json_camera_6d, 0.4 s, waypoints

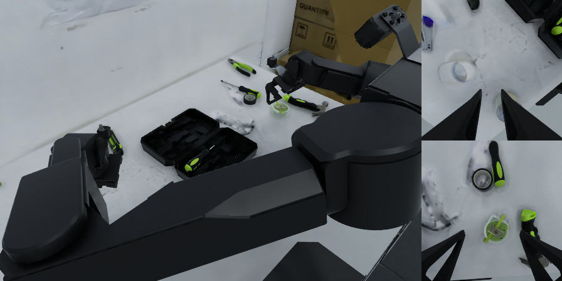R 246 -159 1125, -22 52 83, 77 -43 47, 99. L -252 106 766, 1 54 84, 100 1 -2, 34. Camera 708, 0 -74 -67
{"right": {"position": [0.246, -0.159, 1.125], "rotation": [-0.599, -0.742, 0.301, 0.769, -0.428, 0.474], "gripper": 0.099}, "left": {"position": [-0.252, 0.106, 0.766], "rotation": [0.017, -0.841, 0.540, 1.000, 0.008, -0.019], "gripper": 0.034}}

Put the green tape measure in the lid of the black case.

{"right": {"position": [0.262, -0.132, 1.143], "rotation": [-0.595, -0.738, 0.319, 0.776, -0.423, 0.468], "gripper": 0.099}, "left": {"position": [-0.253, 0.106, 0.766], "rotation": [0.026, -0.838, 0.545, 1.000, 0.015, -0.025], "gripper": 0.035}}
